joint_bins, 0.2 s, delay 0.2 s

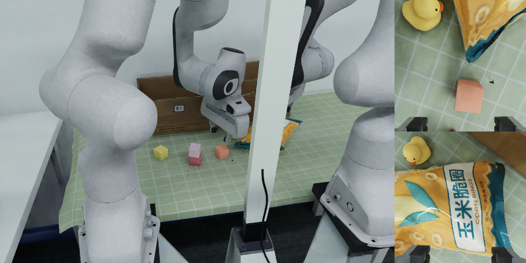R joints -7 15 10 -157 -15 171 24, 382 -254 124, 0 0 -100, 63 -78 0, 54. L joints -49 28 4 -138 1 159 63, 336 -19 89, -4 11 -99, -90 -43 -1, 58. Camera -530 207 691, 82 -14 -55, -17 -99 0

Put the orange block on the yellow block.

125 127 128 128 131 127 128 179 127 129 128 131 129 125 129 194
